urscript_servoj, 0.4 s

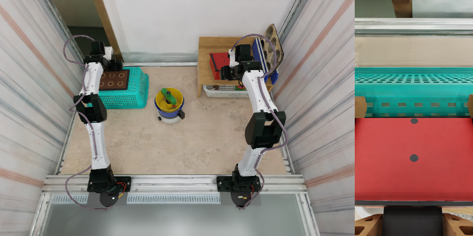R joints 3 105 102 -49 -4 0, 486 -273 221, 60 8 -80, 8 -100 -4, 44. L joints 6 144 142 -49 4 3, 633 358 128, 63 1 -78, 2 -100 1, 81. Camera -168 -28 960, 48 1 -88, 0 -100 -1
servoj([0.0542, 1.8374, 1.7787, -0.8570, -0.0621, 0.0001]) # right
rq_move(135) # right
servoj([0.1023, 2.5147, 2.4840, -0.8534, 0.0634, 0.0528]) # left
rq_move(32) # left

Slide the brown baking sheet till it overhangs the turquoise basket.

servoj([0.0700, 1.9040, 1.8034, -0.6960, 0.0617, 0.0672]) # right
rq_move(255) # right
servoj([0.1023, 2.5161, 2.4840, -0.8586, 0.0634, 0.0528]) # left
rq_move(30) # left
